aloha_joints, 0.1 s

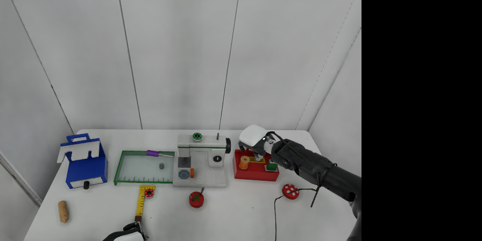R joints -68 -54 83 16 -22 1 13, 579 -263 122, -4 3 -100, 77 64 -1, 48, tips -61 118 175, -55 189 167, -41 122 106, -58 127 97, -85 124 93. L joints -13 60 -62 -23 111 2 9, 323 169 12, 76 1 -64, 0 -100 -2, 21, tips -6 131 184, -6 173 179, 5 124 115, 24 130 113, 45 130 116. Camera 9 5 828, 74 1 -67, 0 -100 -1
[-0.219, 1.043, -1.089, -0.402, 1.938, 0.034, 0.163, 0.22, -0.006, 0.131, 0.184, -0.006, 0.173, 0.179, 0.005, 0.124, 0.115, 0.024, 0.130, 0.113, 0.045, 0.130, 0.116, -1.191, -0.939, 1.453, 0.274, -0.385, 0.022, 0.229, 0.50, -0.061, 0.118, 0.175, -0.055, 0.189, 0.167, -0.041, 0.122, 0.106, -0.058, 0.127, 0.097, -0.085, 0.124, 0.093]

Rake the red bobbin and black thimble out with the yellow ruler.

[-0.243, 0.974, -1.107, -0.451, 1.947, -0.017, 0.075, 0.00, -0.006, 0.131, 0.184, -0.006, 0.173, 0.179, 0.005, 0.124, 0.115, 0.024, 0.130, 0.113, 0.045, 0.130, 0.116, -1.191, -0.939, 1.453, 0.274, -0.385, 0.022, 0.229, 0.56, -0.061, 0.118, 0.175, -0.055, 0.188, 0.167, -0.041, 0.122, 0.106, -0.058, 0.127, 0.097, -0.085, 0.124, 0.093]
